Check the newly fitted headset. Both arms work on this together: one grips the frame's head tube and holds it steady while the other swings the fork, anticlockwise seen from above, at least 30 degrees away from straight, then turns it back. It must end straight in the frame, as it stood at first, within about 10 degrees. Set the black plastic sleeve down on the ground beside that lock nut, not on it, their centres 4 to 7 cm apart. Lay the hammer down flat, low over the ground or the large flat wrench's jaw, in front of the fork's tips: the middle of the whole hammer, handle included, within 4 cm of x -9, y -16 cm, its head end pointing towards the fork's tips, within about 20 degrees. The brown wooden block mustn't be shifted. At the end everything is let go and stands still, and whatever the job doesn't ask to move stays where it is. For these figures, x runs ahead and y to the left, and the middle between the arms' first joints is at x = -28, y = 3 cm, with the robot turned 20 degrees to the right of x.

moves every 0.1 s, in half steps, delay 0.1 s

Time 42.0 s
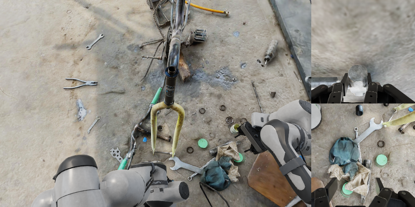C568 R601747298469594484454500589070e610655193 L482809237446583487520498402036e452653246

L501522512502500502520
L501522512502500502520
L503522512502502502525
L505522511502502500519
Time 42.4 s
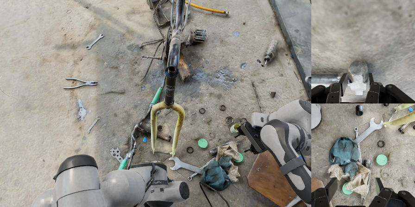C568 R601747298469594484454500589070e610655193 L482809238445582488520499402046e452654246

L523498507500496498510
L537472506500490496500
L560432509499484494500
L574398511499478492500
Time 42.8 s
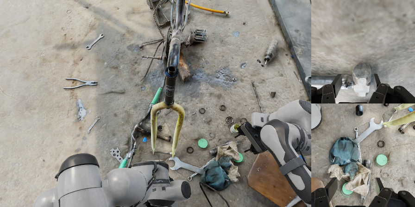C568 R601747298469594484454500589070e610655193 L485808240445583488522501402061e452654247

L566404510503468488500
L548422510504462485500
L523450505506456485500
L508468501508450487500
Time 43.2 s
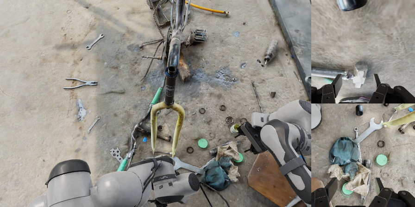C568 R601747298469594484454500589070e610655193 L495796242451585483536502407061e448650242

L500482500508446487500
L498488500510446485500
L500492504512446482500
L501492508516444482500
